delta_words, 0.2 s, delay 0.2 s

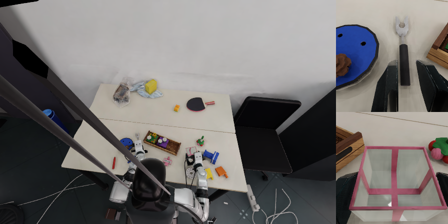R 197 974 417, -17 35 92, 98 0 18, 83. L -171 972 468, -23 50 84, 97 2 25, 22. Camera 1012, 2 79 62, 100 -3 0

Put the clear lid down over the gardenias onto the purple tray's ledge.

R left 3 down 19 away 2 ccw 1 L right 0 close 1
